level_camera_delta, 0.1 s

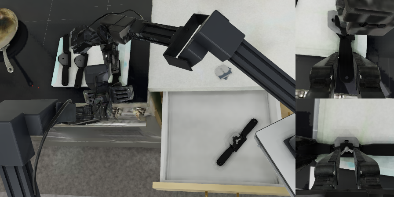R -247 805 444, -28 96 -4, -11 1 99, 22. L -241 823 378, -3 68 73, 100 0 4, 24. Camera 850, -15 92 36, 99 16 0

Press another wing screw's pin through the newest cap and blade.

R496506500499500500494 L501500501500500500488
